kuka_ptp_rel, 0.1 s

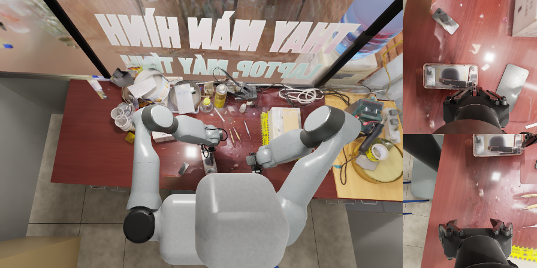R joints 57 63 -149 125 60 -17 0, 259 -258 78, 0 1 -100, 98 17 0, 89. L joints 148 90 -68 -89 77 -38 5, 378 -24 32, 0 0 -100, 97 22 0, 9. Camera 64 28 1342, 29 0 -96, 0 -100 0

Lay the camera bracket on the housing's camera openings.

R: GRIP(88.9)
L: PTP_REL {A1 0.40, A2 0.13, A3 0.17, A4 0.27, A5 0.25, A6 0.15, A7 -0.09}
L: GRIP(5.2)
